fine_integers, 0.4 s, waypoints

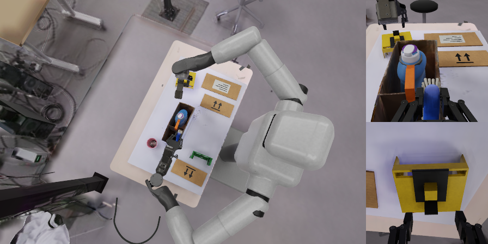R 503 -254 123, 6 -25 -97, 97 24 0, 55. L 386 84 198, 1 -97 -24, -100 0 -1, 22. Camera 313 192 1240, 8 -17 -98, -91 -42 0
50292,-25393,12341,18053,23007,-2384,5462,38590,8401,19804,13815,-13876,10974,2167

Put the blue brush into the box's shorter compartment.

50275,-25392,12341,18054,23018,-2378,5508,38599,8391,18499,13812,-13896,10971,0
